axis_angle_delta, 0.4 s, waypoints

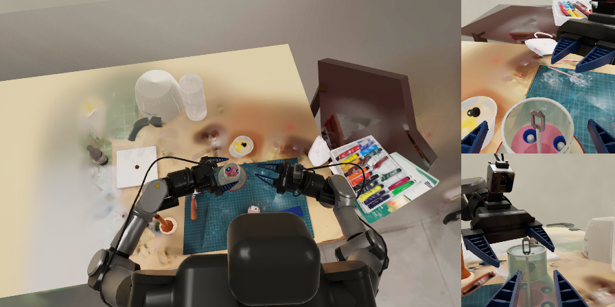R 405 -70 149, 25 95 15, 97 -26 -1, 29. L 409 34 144, 34 -89 -30, -94 -35 -2, 88. Camera 19 37 1217, 39 -1 -92, -3 -100 -1

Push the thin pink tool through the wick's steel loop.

right position: -0.9 -3.3 -2.6; rotation: -0.26 0.46 -0.85 23.6; gripper: 2.1
left position: -0.7 1.7 2.9; rotation: 0.73 0.61 -0.31 0.2; gripper: 8.8
